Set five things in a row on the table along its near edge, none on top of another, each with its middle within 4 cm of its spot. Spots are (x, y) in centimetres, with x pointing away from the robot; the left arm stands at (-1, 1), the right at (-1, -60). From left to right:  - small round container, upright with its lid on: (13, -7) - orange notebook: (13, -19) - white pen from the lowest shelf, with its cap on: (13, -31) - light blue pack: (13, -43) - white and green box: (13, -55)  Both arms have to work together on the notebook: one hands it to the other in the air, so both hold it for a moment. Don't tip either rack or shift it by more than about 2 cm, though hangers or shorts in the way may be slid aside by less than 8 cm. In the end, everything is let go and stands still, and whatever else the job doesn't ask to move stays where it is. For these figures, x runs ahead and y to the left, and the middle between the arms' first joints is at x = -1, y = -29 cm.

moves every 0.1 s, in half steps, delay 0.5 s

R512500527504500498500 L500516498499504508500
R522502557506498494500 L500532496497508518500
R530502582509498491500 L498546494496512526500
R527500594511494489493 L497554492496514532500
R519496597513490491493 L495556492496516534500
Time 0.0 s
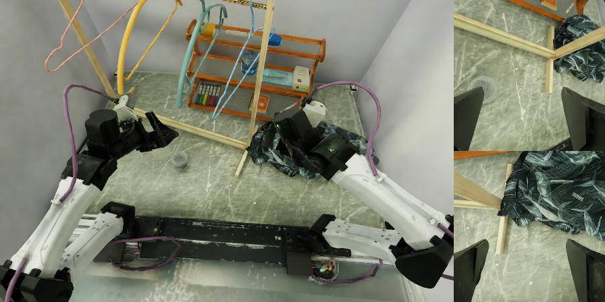C558 R544653354506560580596519478087 L454653359549538579579443478087

R517490599517488491495 L495554492498516534500
R517486603517488491500 L494554494499516536500
R517486603519488491500 L493554492499516536500
R517484605519488491500 L491554493499516536500
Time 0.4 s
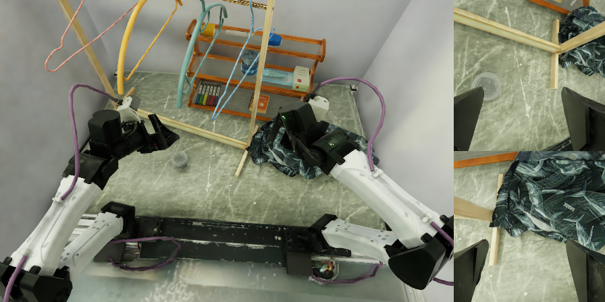C558 R549655360511560580596516475086 L454657358549542576582448476087

R518476607522488492494 L490552495499514536500
R520470609524488492494 L490552495499514536500
R520462613526488492495 L492552495499516536500
R520450617529490492500 L490552495498516534500
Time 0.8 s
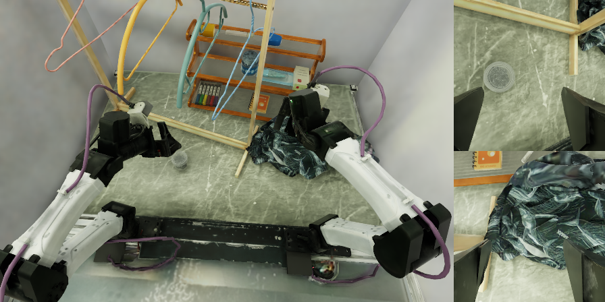C558 R554657373513557581597511476080 L454666357548552570587459471087

R518444619531490492500 L490552495498516534500
R518442613531490492500 L490548495498514534500
R512444589528492494500 L492536497500510526500
R512444577526492496494 L492528499502508524500
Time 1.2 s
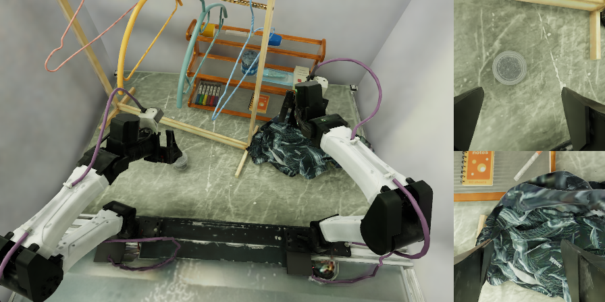C558 R560662386515556582598506479074 L454673356545561565589472465087

R509444570526494496494 L490524501501508520500
R509446570524494496495 L492522501501508518500
R509452564522496496500 L492522503501506516500
R506454556520496499500 L494518502503506514500
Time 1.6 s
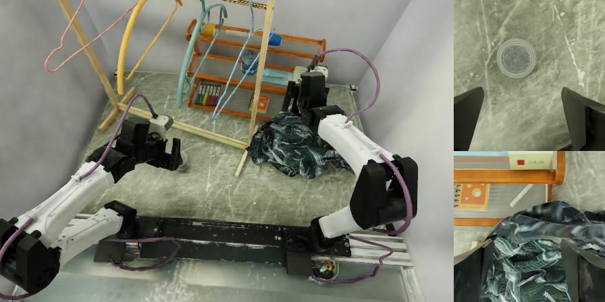C558 R564662399515551585598502481074 L454681354540569560590484458087

R506452550520496499500 L496512502503506512500
R505450546520496499500 L498508504505504510500
R505450546520496499500 L498506506505504510500
R505452546520496499500 L498508506505504510500
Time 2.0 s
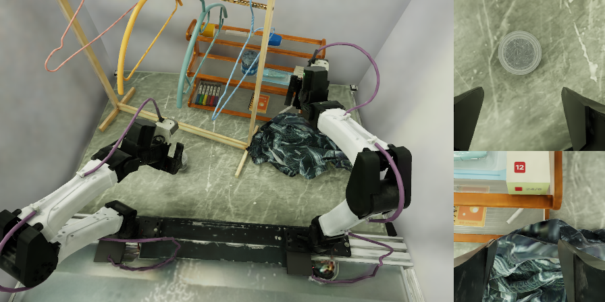C558 R566661406515548587598500483068 L453685354536573558589491455087

R505454544520496499500 L498508506505504510500
R503454538518498499500 L499504508504504506500
R500452532518498499500 L501500508504502504500
R498450530518498501500 L501496510506502502500
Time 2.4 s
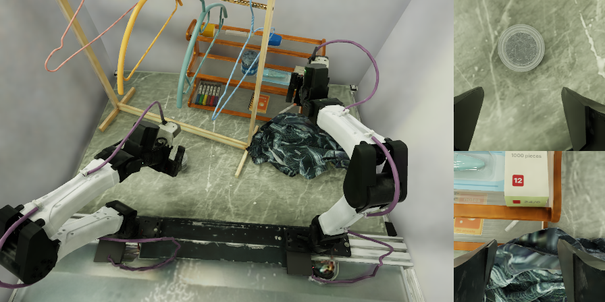C558 R567662410515546587599499483068 L452687353534575556588495453087

R498452528518498501500 L501496508
R498454526516498501500 L501496510
R500454526516498501500 L501496508
R500458522514498501500 L500496506
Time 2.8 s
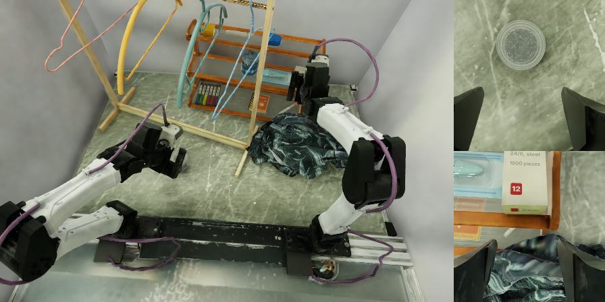C558 R568662412515545588599498484068 L452689352532577555588498452087

R501474514510498501500 L500496504
R500490506
hold
R500504498
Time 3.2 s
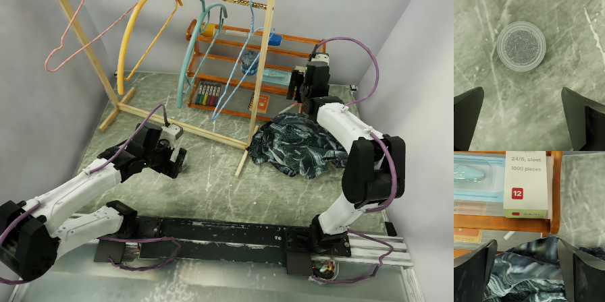C558 R568660414515543589599499484068 L452689353532576556587499451087

R500506498
R500506498
R500504498
R500504498
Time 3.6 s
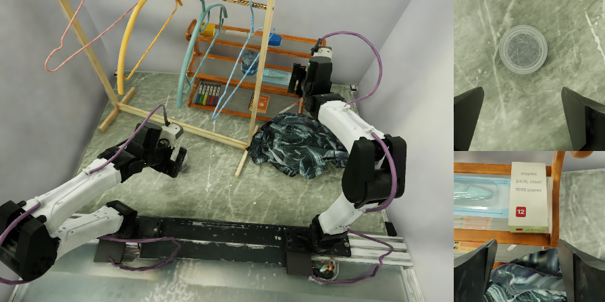C558 R568655416514538591599500485068 L452689354532576557587500451087

R500504498
R500504498
R500504498
R500504498
R501514512 L509518513
R502522526498502500500 L516538527
R505524540 L523554538
R508510552 L525560544
R510492555506502500500 L527546546
R508478558510502501500 L530534550508500495500
R506486550508500499500 L527530546508500495493
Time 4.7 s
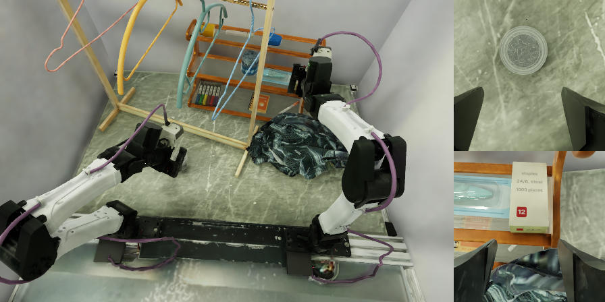C558 R568656417514539591599500485068 L453689354532576557587500451087

R503496540506500500500 L525530544508500497493
R502508526 L518518533508500497481
R501514516 L512506521508500497485
R501508508 L507498514506500498466
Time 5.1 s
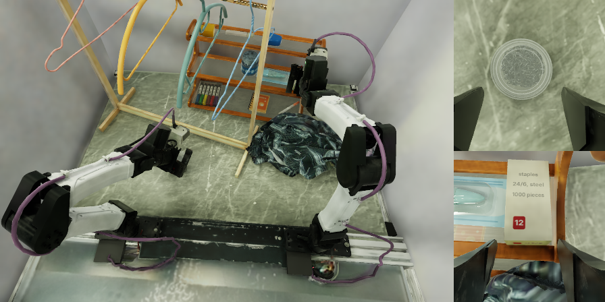C558 R569662423515542590599499484068 L455699359531578554587499451087

R502506504 L503498508504500498475
R502506500 L500502502502500500484
R502506500 L500502502500500500487
R502508498 L500502502500500500487
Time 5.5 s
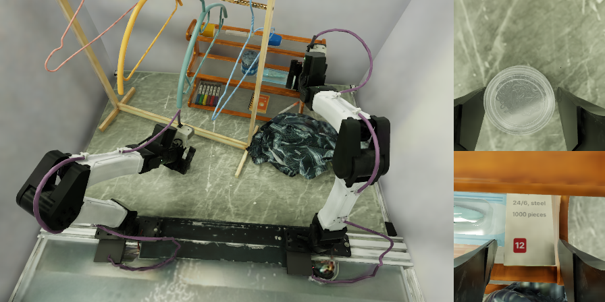C558 R570663429515540590599499484068 L458704364531578555587499451072

R500508498 L500502500500500500487
R500510498500498500460
R502510496500498500460
R502510496498500500473
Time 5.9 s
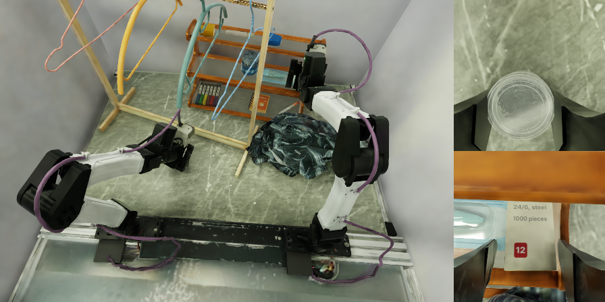C558 R570662430515539591599500484068 L459704365532576556587500451057

R500510496498500500482
R502510494496500500482
R500510494496500500482
R500510494 L500488500
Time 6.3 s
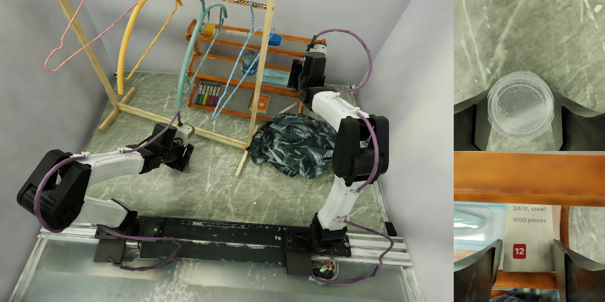C558 R570662430515538591599500484051 L459704365532576557587500451057

R502510494 L500472500
R500490494 L500458500
R500472494 L500444500
R498462478 L502444504
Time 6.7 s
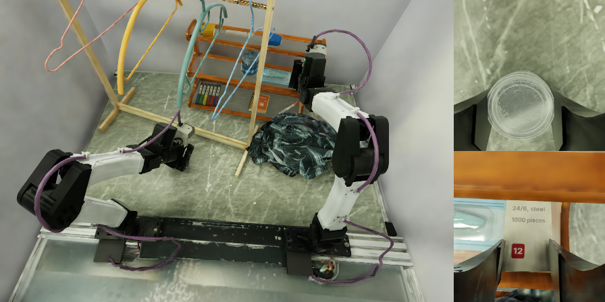C558 R570662430515537592599500484046 L459704365532576557587500451057

R495456464 L505452508
R493452456 L502466506
R493450454 L502474506
R491448463 L505472510
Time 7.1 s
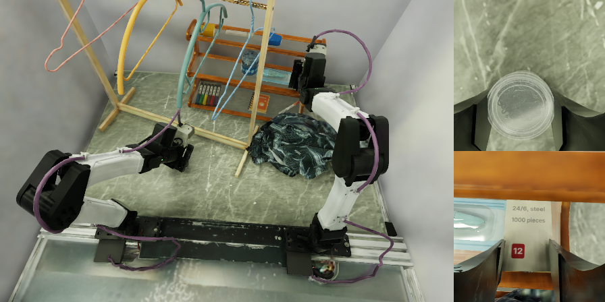C558 R570662430515537592599500484046 L458703364531577555587500451057

R490448471508502501490 L507472512506500498490
R488448477510500501490 L505476512506500498490
R486446479512500501490 L502488506
R485444481512500501490
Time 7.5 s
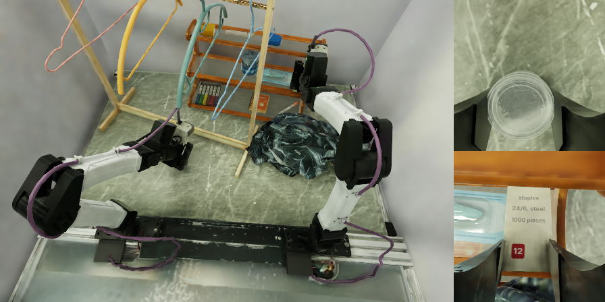C558 R570662426515541590599499484046 L458700363531578555587500451057

R485442483512500501490
R485442487514502501490
R487444493514502501490
R488444497514502503490
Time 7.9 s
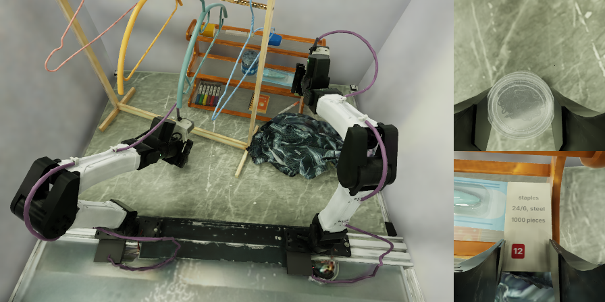C558 R571661422515543589599498485046 L459697365532576557587500451057

R490444501514502503490
R490444501514502503490
R490442501516502503490
R490442501516502503490
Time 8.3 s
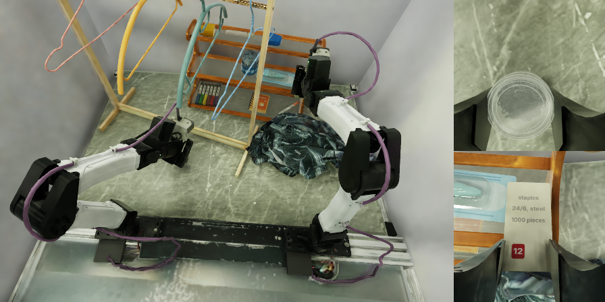C558 R570661419514544589599498485046 L459696365532576557587500451057

R492446503514504501490
R496458504512504501490
R501476508508504499490
R505484510506502500490
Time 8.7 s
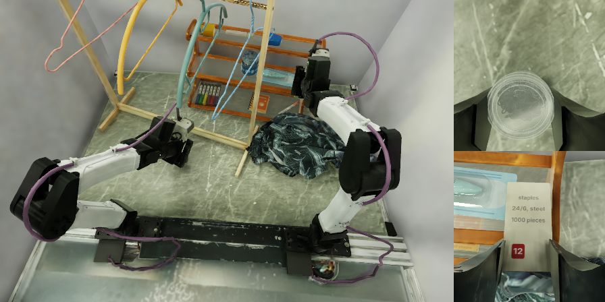C558 R570661418514544588599498486046 L459696365532576557587500451057

R503486510
R501486510
R501488510
R501490508
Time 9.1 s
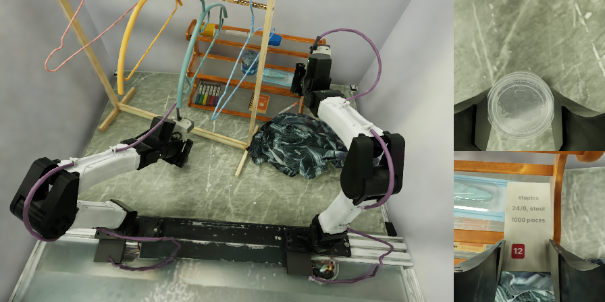C558 R568656417514541590599499485046 L459696365532576557587500451057

R500496506
R502504502
R502506502
R502508500
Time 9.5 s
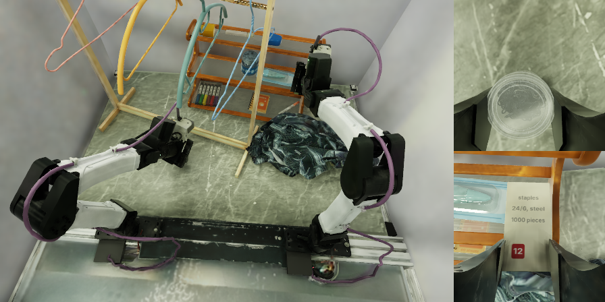C558 R568655418515540591599499484046 L459696365532576557587500451057

R500508500
R500508500
R500508500
R500508500
